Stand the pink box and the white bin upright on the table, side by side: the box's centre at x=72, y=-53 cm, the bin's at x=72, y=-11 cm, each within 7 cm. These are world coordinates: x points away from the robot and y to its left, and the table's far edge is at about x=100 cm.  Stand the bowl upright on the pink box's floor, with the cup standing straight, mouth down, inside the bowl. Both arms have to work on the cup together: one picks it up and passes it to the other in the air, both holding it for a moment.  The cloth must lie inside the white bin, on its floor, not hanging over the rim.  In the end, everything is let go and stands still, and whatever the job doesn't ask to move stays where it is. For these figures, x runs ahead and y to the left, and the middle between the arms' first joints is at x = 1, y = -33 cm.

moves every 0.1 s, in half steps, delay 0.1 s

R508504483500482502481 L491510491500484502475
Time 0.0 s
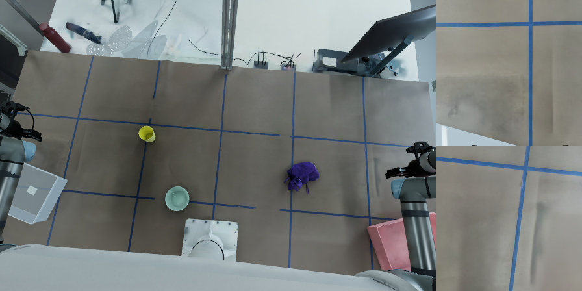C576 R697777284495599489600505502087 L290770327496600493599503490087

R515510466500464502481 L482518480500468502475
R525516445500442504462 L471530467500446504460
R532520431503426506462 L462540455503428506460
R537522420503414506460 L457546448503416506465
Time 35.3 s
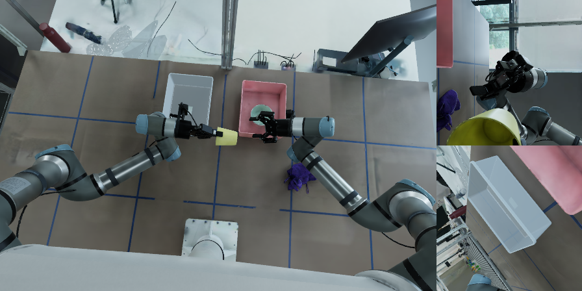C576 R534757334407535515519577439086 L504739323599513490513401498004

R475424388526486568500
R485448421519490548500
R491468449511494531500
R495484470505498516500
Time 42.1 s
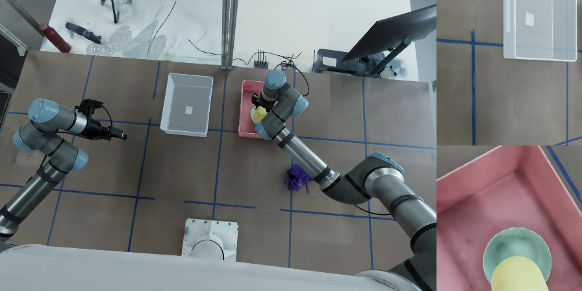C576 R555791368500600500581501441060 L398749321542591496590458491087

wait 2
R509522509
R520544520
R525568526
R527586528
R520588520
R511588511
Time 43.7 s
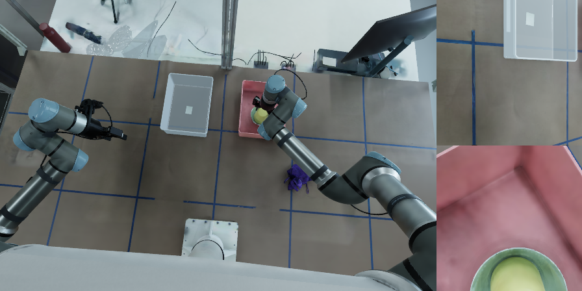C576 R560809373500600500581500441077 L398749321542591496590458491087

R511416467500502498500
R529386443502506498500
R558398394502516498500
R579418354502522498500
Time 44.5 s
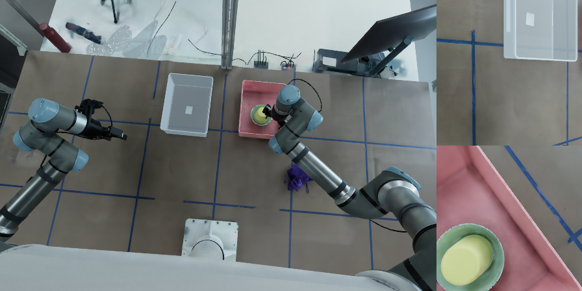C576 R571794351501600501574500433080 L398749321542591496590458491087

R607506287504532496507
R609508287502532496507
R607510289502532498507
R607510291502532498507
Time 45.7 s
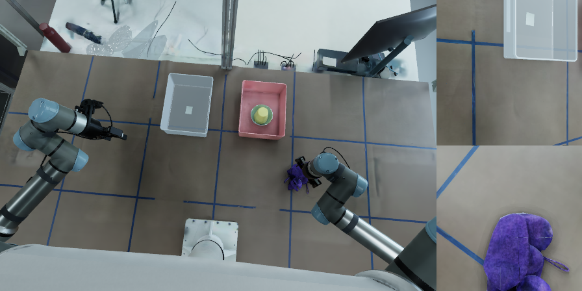C576 R602797290505600503549500413087 L398749321542591496590458491087

R503498492
R502498496
R502498496
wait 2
R513524505503500494500
R523550510507500487500
R532576515512500481500
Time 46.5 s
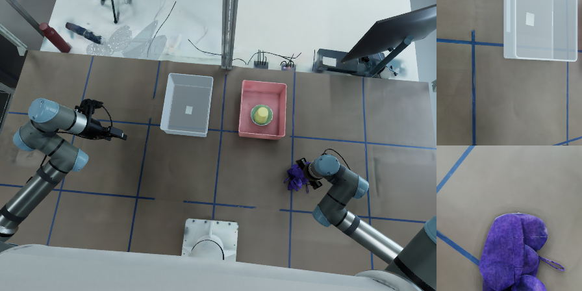C576 R603797289506600503549500413087 L398749321542591496590458491087

R536596519514500477500
R532596517512500479500
R526592516509500485500
R519576512505500489460
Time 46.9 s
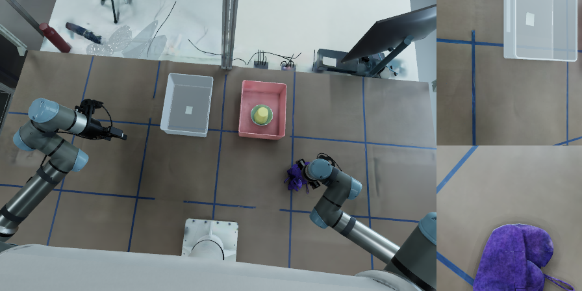C576 R607807291515599508549500413087 L398749321542591496590458491087

R515562509503500494460
R509542505502500498460
R504526504
R502512502500500500460
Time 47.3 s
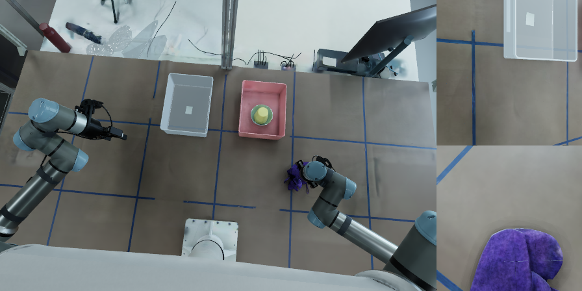C576 R609815292518598510549500413071 L398749321542591496590458491087

R500502502500500500460
R500494500500500500460
R500488500500500500460
R500482500500500500460
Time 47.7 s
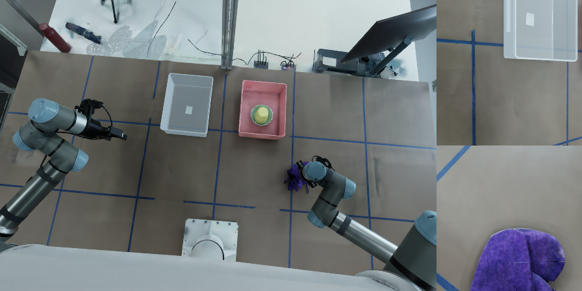C576 R609816292518598510548500413037 L398749321542591496590458491087

R500480500500500500469
R502476502500500500483
R502476502500500500487
R502480502500500500487
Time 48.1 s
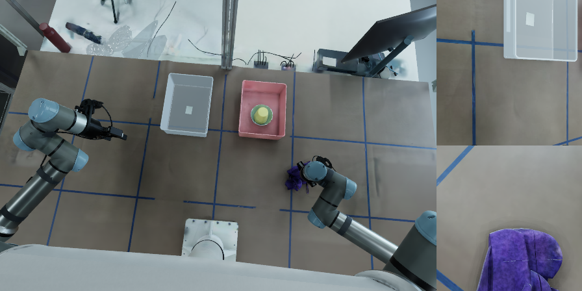C576 R609814292518598510549500413012 L398749321542591496590458491087

R500486502500500500487
R500492502
R500494502
R500496500
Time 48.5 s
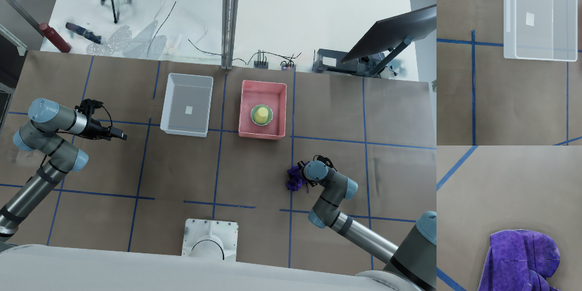C576 R609812292518598510549500413012 L398749321542591496590458491087

R500498502
R500498502
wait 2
R502472502
R502444500
R500396500502498500490
R500358500502494500490
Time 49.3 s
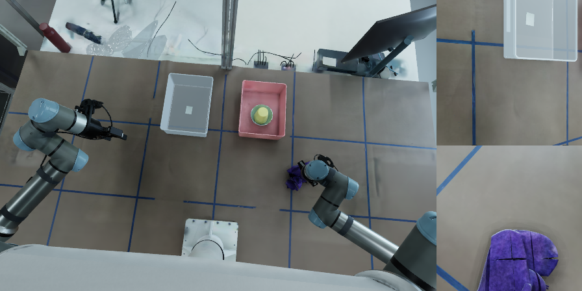C576 R609809292518598510549500413012 L398749321542591496590458491087

R485324509506484499490
R472304519508476497490
R435310538510468497490
R401324557510464497490
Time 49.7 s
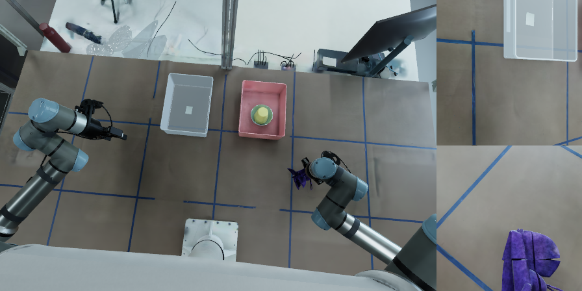C576 R607790293518598513553501415012 L398749321542591496590458491087

R367362579512462497490
R340398593512460497490
R323434605512460497490
R310460612512460497490
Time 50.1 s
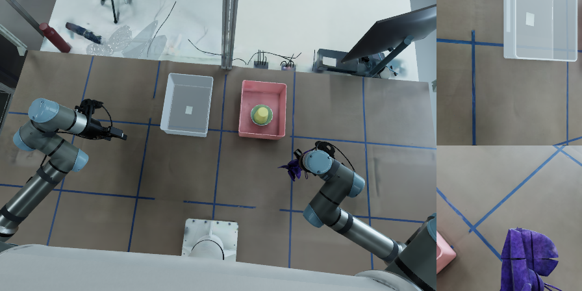C576 R592772302516597520566504425012 L398749321542591496590458491087

R304482613512460497490
R298490615512460497490
R296496615512460497490
R296498615512460497490
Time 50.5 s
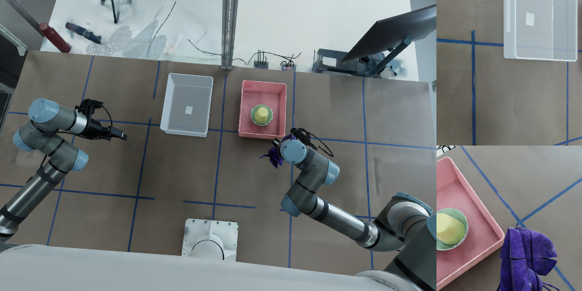C576 R569769316513595527578507437012 L398749321542591496590458491087

R294498616512460497490
R294498616512458499490
R294498616512458499490
R294500616512458499490
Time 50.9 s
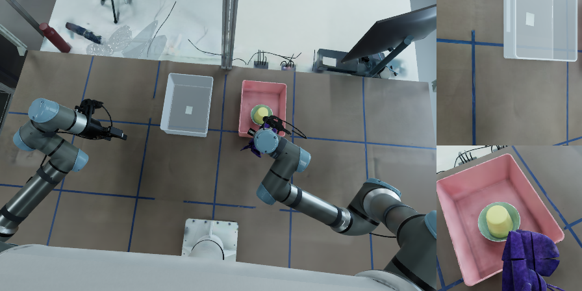C576 R545768330509594534587509452012 L398749321542591496590458491087

R294500618512460497490
R294500618512460497490
R294500616512460497490
R294498616512460497490
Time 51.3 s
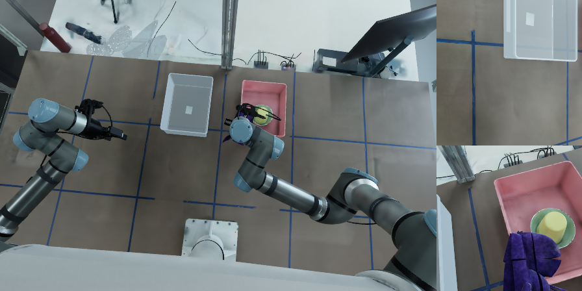C576 R521769344504592540594510468012 L398749321542591496590458491087

R294498616512460497490
R294498616512458497490
R296498613512460497490
R298500613512460497490
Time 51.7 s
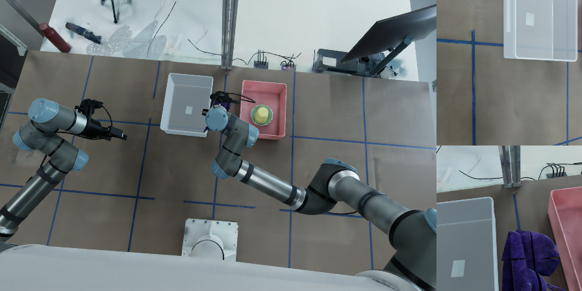C576 R496768359498590544598510484011 L398749321542591496590458491087

R311500604510462499490
R324500597510464499490
R358506575508470499490
R387512559506476499490
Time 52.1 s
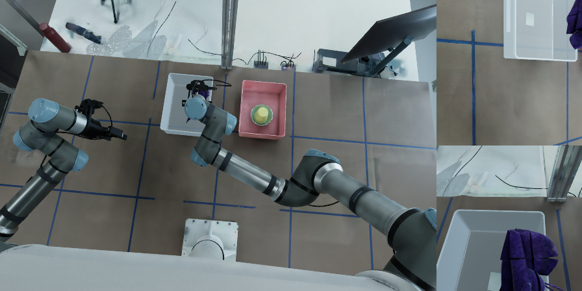C576 R473769372492588547600509501011 L398749321542591496590458491087

R425512537504484500490
R452510521502490500490
R473506509502494500490
R484504503
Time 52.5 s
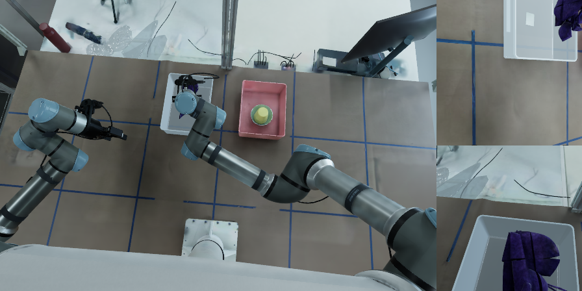C576 R463770378488587548599509508011 L398749321542591496590458491087

R490502499
R492502499
R494500499
R494500497
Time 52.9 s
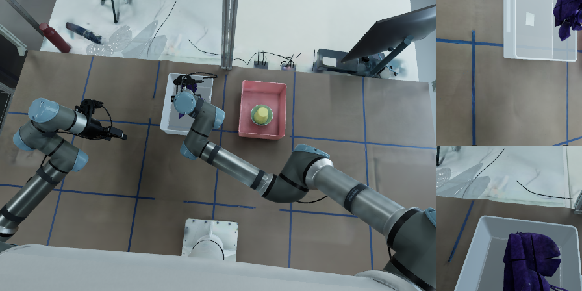C576 R462770379488587549599509509011 L398749321542591496590458491087

R496500496
R496500496
R496500496
R496500496
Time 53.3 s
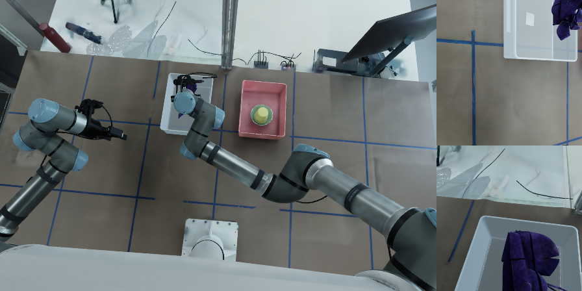C576 R462770379488587549599509509011 L398749321542591496590458491087

R496500496
R496500496
R496500498
hold
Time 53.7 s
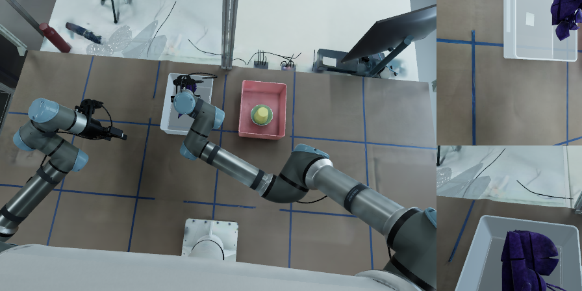C576 R462770378488587549599509510011 L398749321542591496590458491087

hold
hold
hold
hold
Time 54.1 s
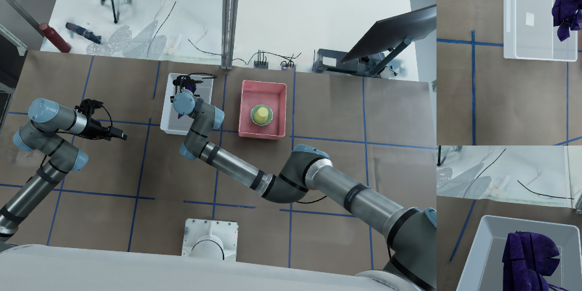C576 R462770378488587549599509510011 L398749321542591496590458491087

hold
hold
hold
hold
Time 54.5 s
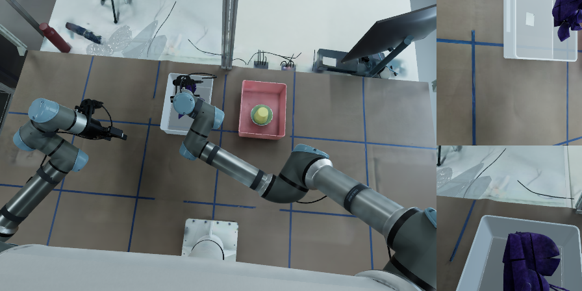C576 R462770378488587549599509510011 L398749321542591496590458491087

hold
hold
hold
hold
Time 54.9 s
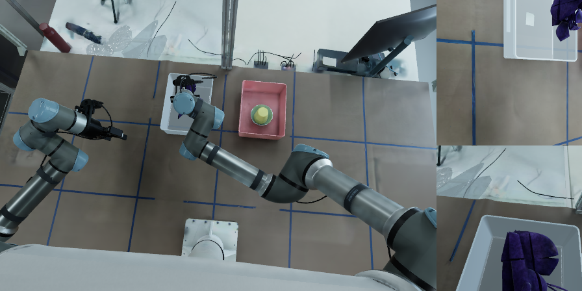C576 R462770378488587549599509510011 L398749321542591496590458491087

hold
hold
hold
hold
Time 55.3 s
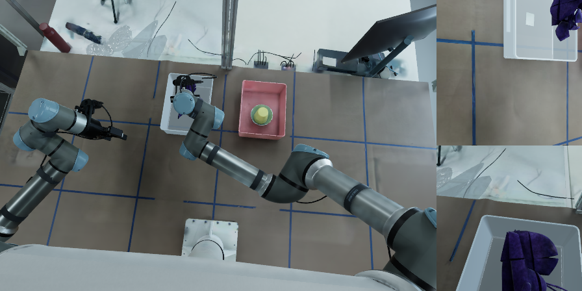C576 R462770378488587549599509510011 L398749321542591496590458491087

hold
hold
hold
hold
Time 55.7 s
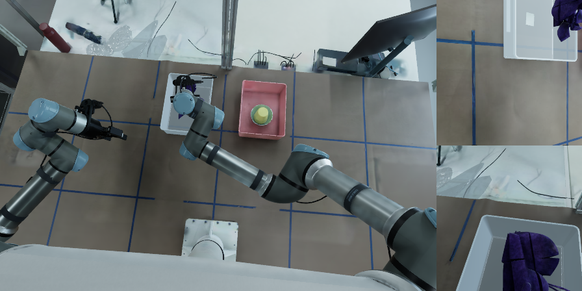C576 R462770378488587549599509510011 L398749321542591496590458491087

hold
hold
hold
hold
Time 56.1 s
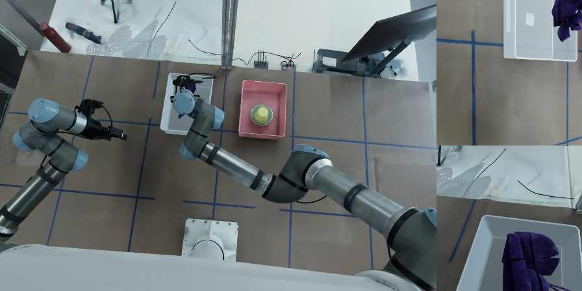C576 R461770378488587549599509510011 L398749321542591496590458491087

hold
hold
hold
hold
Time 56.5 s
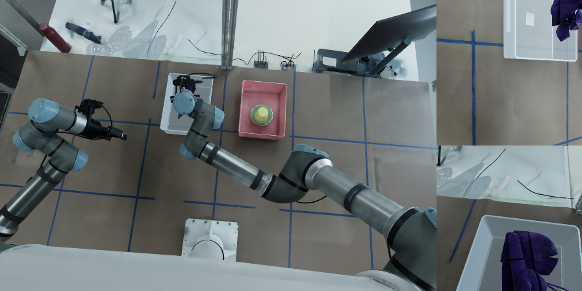C576 R461770378488587549599509510011 L398749321542591496590458491087

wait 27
R500526496
R497552492
R497596490
R495632486
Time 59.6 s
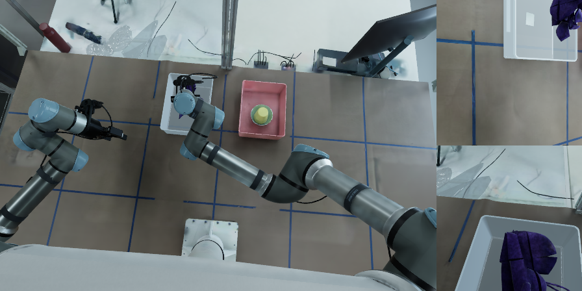C576 R462772379488586549599509510011 L398749321542591496590458491087

R497648488
R497656492
R497646492
R495632494
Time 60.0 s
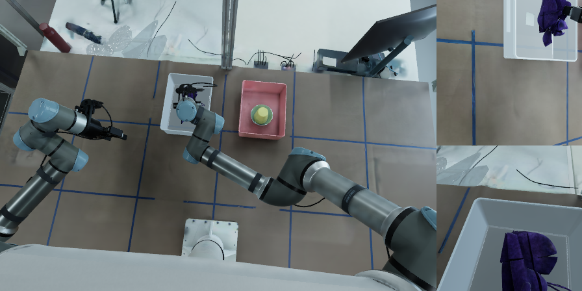C576 R462789378488586549599508509011 L398749321542591496590458491087

R493612495
R493598495
R493578495
R493560495
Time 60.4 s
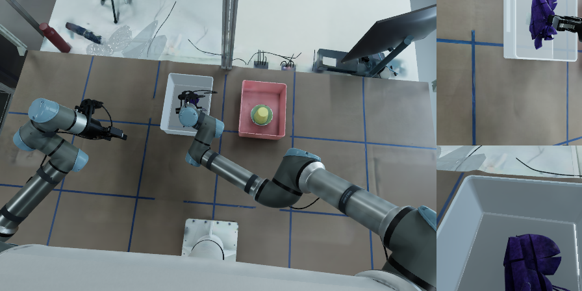C576 R462803378488586549599508509011 L398749321542591496590458491087

R493540495498500500540
R493526495498500500540
R493514495498500500540
R493508493500500500540
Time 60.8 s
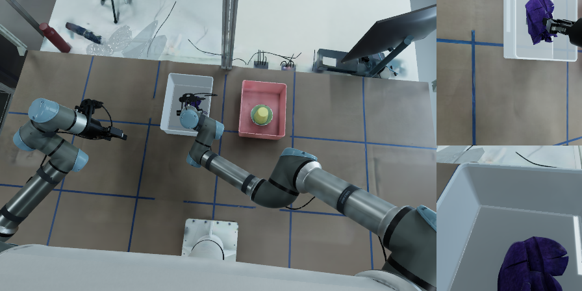C576 R462809378488587549599508509013 L398749321542591496590458491087

R493504493500500502540
R493502493500500502534
R495476492500500502520
R497454490500500500514
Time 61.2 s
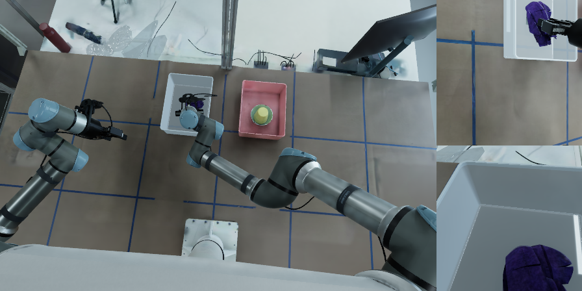C576 R462809378488587549599509509052 L398749321542591496590458491087

R501412484500500500512
R504374480
R513342469500500500511
R522324456500500500511
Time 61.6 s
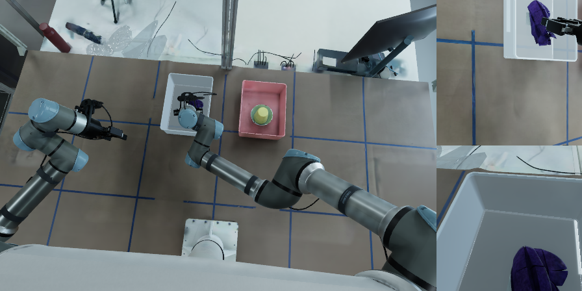C576 R461800376488586549599509509065 L398749321542591496590458491087

R531332441500500500523
R540346432500500500522
R542378430500500500517
R542406434500500500512
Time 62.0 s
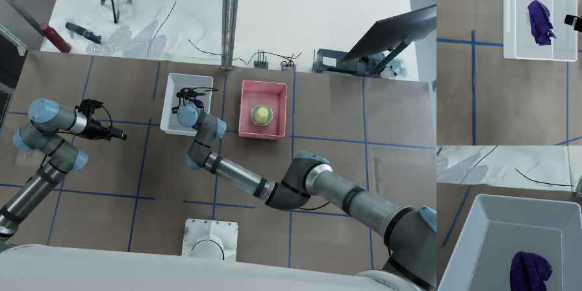C576 R464780370488586549599509509078 L398749321542591496590458491087

R532438451500500500506
R521464466
R510482479
R503494486
